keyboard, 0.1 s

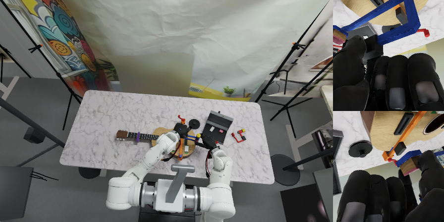R 222 1229 467, -89 39 22, -24 -2 -97, 28, tips 17 -135 208, 30 -158 194, 12 -122 113, 25 -126 115, 25 -115 98. L 138 1173 488, 48 87 -15, 25 3 97, 15, tips -8 154 187, 1 166 190, -9 130 109, -4 126 98, 9 126 85. Camera 1416, 0 87 50, 100 0 0

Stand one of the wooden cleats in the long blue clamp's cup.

R> d7 r1 s2 z3 L> x15
